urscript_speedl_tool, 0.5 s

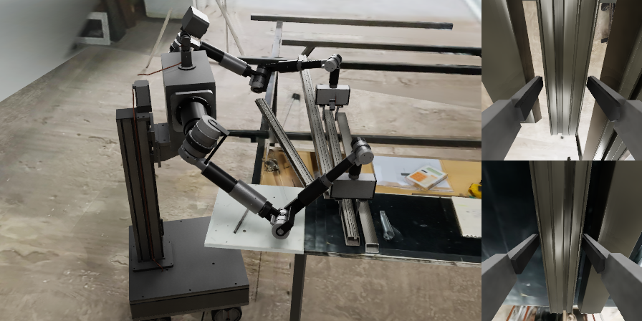R 388 1218 1446, -1 100 0, 100 1 -4, 51. L 420 1219 2137, 0 100 -1, -100 0 4, 51. Base. Camera 1241, 0 56 83, 100 0 0

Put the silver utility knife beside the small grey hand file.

speedl(in_tool([-0.002, 0.005, -0.039, 0.02, 0.00, -0.02]), a=5) # right
rq_move(103) # right
speedl(in_tool([-0.003, 0.001, -0.018, 0.00, -0.01, 0.01]), a=5) # left
rq_move(103) # left
set_base([0.000, 0.000, 0.000])
